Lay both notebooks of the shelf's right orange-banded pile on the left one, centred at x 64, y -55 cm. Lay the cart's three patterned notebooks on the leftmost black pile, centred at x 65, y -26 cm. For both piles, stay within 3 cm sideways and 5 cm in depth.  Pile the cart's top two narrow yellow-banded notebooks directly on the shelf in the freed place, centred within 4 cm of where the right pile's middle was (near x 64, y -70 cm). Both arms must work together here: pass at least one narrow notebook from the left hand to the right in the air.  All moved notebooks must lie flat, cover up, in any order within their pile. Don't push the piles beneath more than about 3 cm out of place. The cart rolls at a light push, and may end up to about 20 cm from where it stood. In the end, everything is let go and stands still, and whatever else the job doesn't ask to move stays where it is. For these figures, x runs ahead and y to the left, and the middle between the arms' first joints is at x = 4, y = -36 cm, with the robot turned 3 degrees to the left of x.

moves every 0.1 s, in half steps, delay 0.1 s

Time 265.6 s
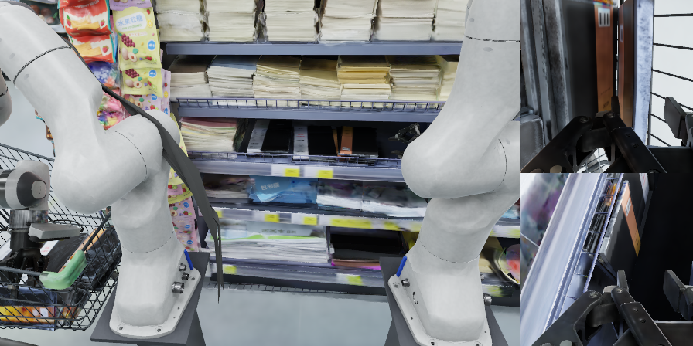C537 R590653483453539579477408532040e592515403 L334702389497573432481433428046e373544412

L496492514
L499492512
L499492510
L499492508
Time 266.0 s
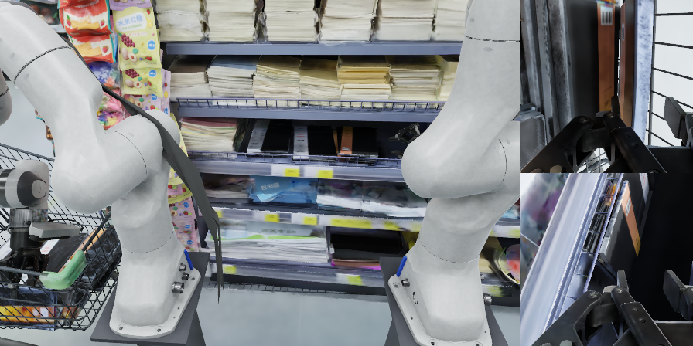C537 R590653483453539579477408532040e592515403 L334702389497573432481433428046e373544412

L499492506
L500492504
L500492500
L498492498
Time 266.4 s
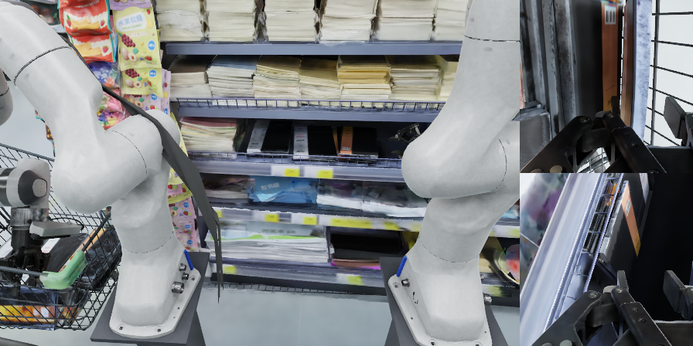C537 R590653483453539579477408532040e592515403 L334702391497574432481433428046e374544412

L498492498
L498494498
L500496498
hold
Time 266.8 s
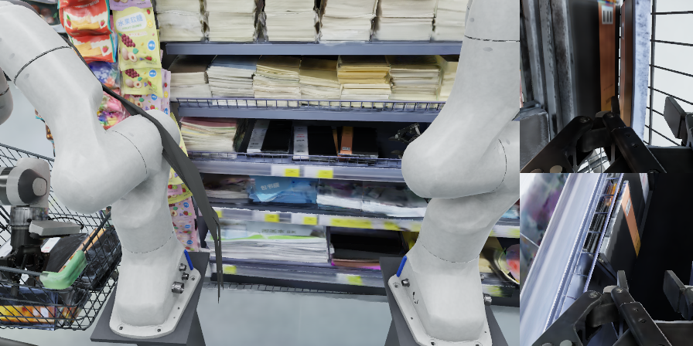C537 R590653483453539579477408532040e592515403 L334701391497573432481433429046e374544412

hold
hold
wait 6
L504504502500500500475
L505508507500500500475
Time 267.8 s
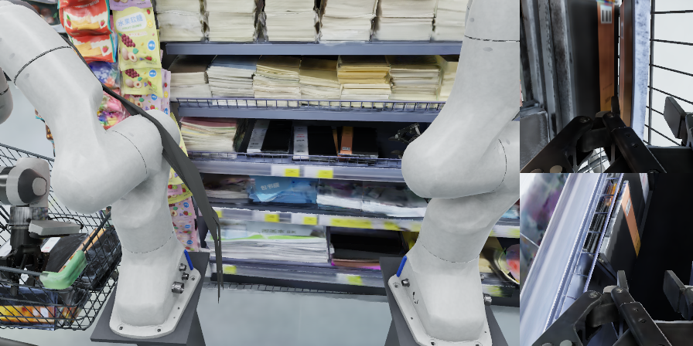C537 R590653483453539579477408532040e592515403 L334701391497573432481433429044e374543412

L503508508500500500478
L505512513500500500467
L504514515500498502476
L505516513500498502479
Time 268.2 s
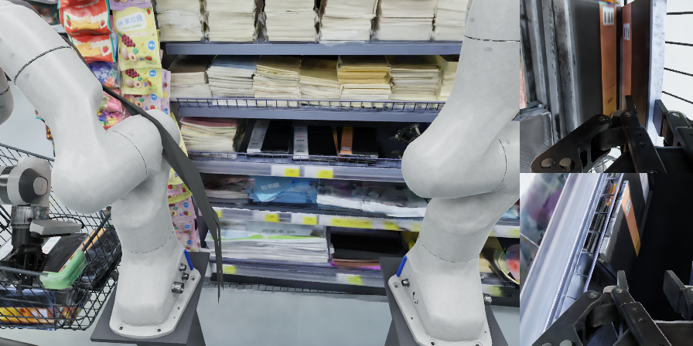C537 R590653483453539579477408532040e592515403 L334701392497573432480433429018e374543412

L503514510500498502485
L501514506500498502486
L501514506500498502486
L501514506
L501514506
L501514506
L500514504
